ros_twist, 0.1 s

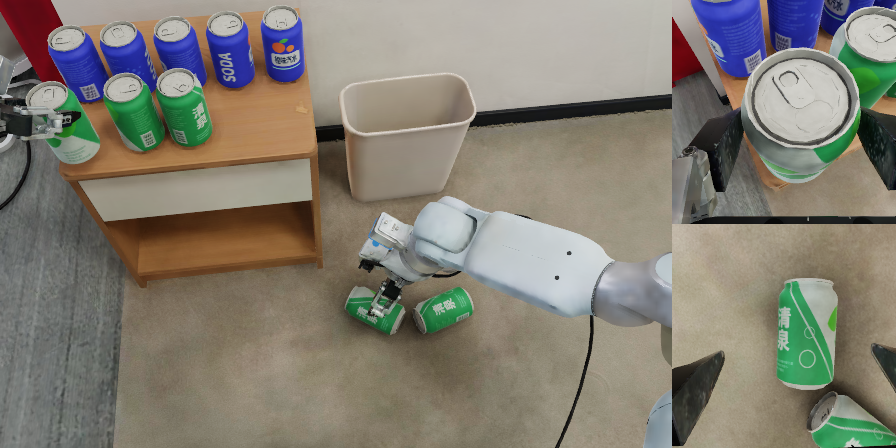R 530 -160 141, 13 25 -96, 83 -56 -3, 95. L 698 285 563, 65 -36 -66, -46 -89 3, 66. Camera 86 1 1193, 50 -9 -86, -17 -98 0

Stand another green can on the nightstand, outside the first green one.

right_twist: {linear: {x: -0.011, y: -0.018, z: -0.030}, angular: {x: -0.12, y: 0.05, z: -0.10}}
right_gripper: {position: 0.094}
left_twist: {linear: {x: 0.049, y: -0.003, z: -0.007}, angular: {x: 0.00, y: 0.00, z: 0.00}}
left_gripper: {position: 0.025}
